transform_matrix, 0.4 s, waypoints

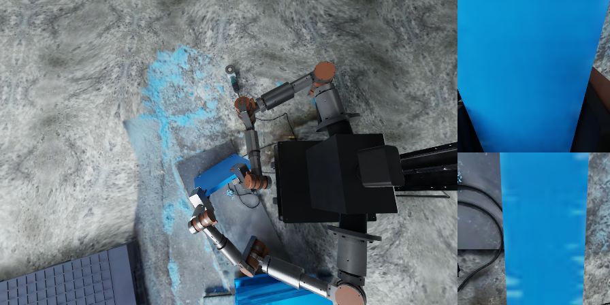R 399 -29 451, 40 -19 -90, 46 -81 37, 72. L 564 65 443, -6 -43 -90, 47 -81 36, 27. Camera 444 62 1497, -1 -21 -98, -100 3 0
right matrix: 0.797 0.455 0.397 0.399 0.557 -0.809 -0.189 -0.029 0.236 0.371 -0.898 0.451; gripper: 0.072
left matrix: 0.882 0.467 -0.060 0.564 0.398 -0.808 -0.435 0.065 -0.252 0.360 -0.899 0.443; gripper: 0.027

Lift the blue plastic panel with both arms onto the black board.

right matrix: 0.794 0.456 0.401 0.388 0.557 -0.810 -0.182 -0.024 0.242 0.368 -0.898 0.474
left gripper: 0.000
